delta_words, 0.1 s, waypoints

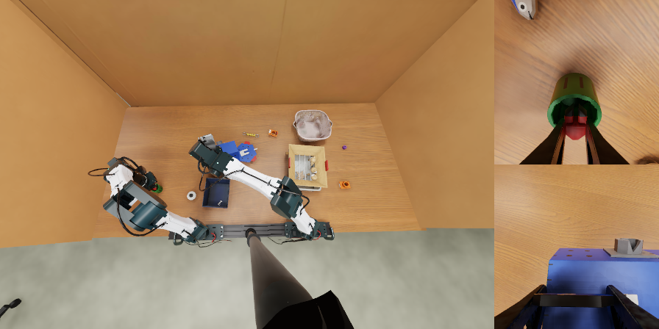R -176 730 332, -30 73 61, 93 8 36, 51. L -470 839 187, 3 100 -3, 78 -1 62, 17. Camera 896, 0 94 35, 100 0 0

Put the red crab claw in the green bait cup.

R right 12 down 30 away 2 tipaway 3 cw 2 tipright 4 close 41 L left 1 up 1 tipaway 0 close 17
